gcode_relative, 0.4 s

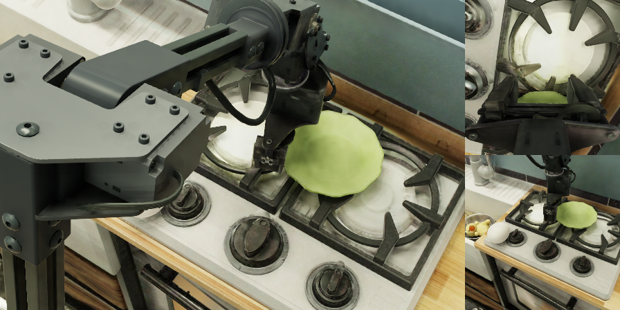R 340 14 37, 1 0 -100, 97 26 0, 56. Camera -6 -142 598, 46 27 -84, 51 -86 0

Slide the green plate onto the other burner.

G91 G1 X4.7 Y-28.7 Z1.3 A0.0 B0.0 C0.0 S55.9
